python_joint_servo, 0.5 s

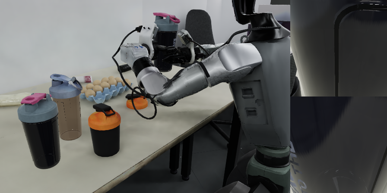R joints -39 -14 7 -36 32 60 20, 311 30 210, 57 82 -6, 82 -57 -1, 69. L joints -62 48 -14 9 -50 28 -67, 310 21 247, 3 -100 -3, -100 -3 -1, 81. Camera -230 706 411, 63 -68 -37, -73 -68 0
right.servo_j([-0.686, -0.249, 0.114, -0.625, 0.565, 1.051, 0.354])
right.gripper.move(0.069)
left.servo_j([-1.087, 0.832, -0.239, 0.162, -0.869, 0.488, -1.172])
left.gripper.move(0.081)

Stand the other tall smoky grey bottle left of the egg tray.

right.servo_j([-0.687, -0.251, 0.110, -0.624, 0.565, 1.051, 0.356])
right.gripper.move(0.028)
left.servo_j([-1.095, 0.824, -0.249, 0.142, -0.861, 0.497, -1.154])
left.gripper.move(0.034)
